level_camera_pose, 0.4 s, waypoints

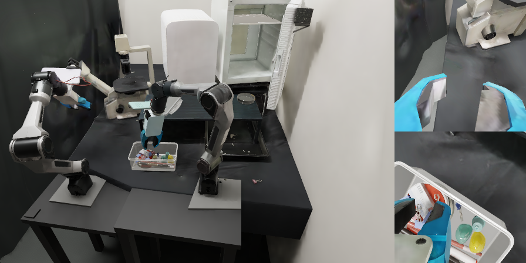R -206 705 875, -24 96 12, 86 15 49, 28. L -531 583 1002, 0 69 72, 100 -3 3, 40. Camera 786, 1 58 81, 100 -1 0
R448676469476596512586515549028 L367646501500569572600497503040

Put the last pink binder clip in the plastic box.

R468667470472594518593522529029 L367646501500569572600497503041
